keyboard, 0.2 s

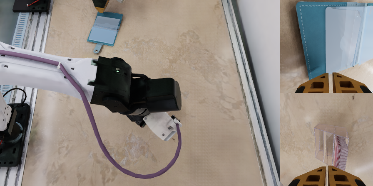R 43 598 260, 35 88 32, -66 48 -59, 0. L -146 714 718, -9 91 -41, -20 -42 -89, 0. Camera 753, 1 90 44, 100 -1 0

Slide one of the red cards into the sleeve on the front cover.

R> a7 r8 w25 i2 q2 l1
